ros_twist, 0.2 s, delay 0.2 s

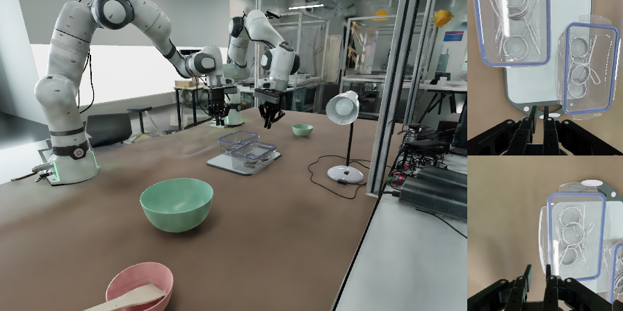R 267 55 142, 16 -5 -99, 99 -1 16, 25. L 484 140 144, -22 0 -98, -98 0 22, 13. Camera 1078 -961 465, -55 76 -36, 81 58 -1

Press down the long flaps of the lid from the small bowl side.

right_twist: {linear: {x: 0.000, y: 0.019, z: -0.051}, angular: {x: 0.00, y: 0.00, z: 0.00}}
right_gripper: {position: 0.014}
left_twist: {linear: {x: -0.031, y: -0.040, z: -0.049}, angular: {x: 0.00, y: 0.00, z: 0.00}}
left_gripper: {position: 0.014}
